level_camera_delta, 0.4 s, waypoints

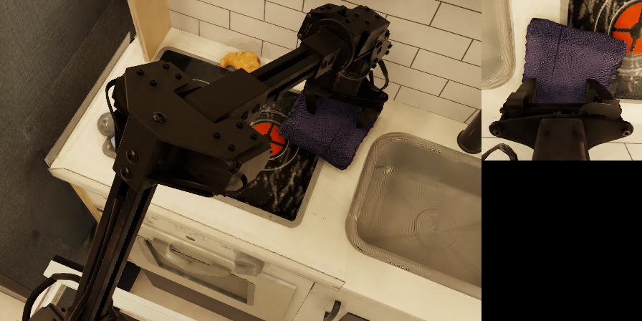R 127 537 347, 1 100 4, -94 0 33, 56. Camera 565, 0 89 45, 100 0 0

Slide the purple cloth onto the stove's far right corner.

R517506495498493502500
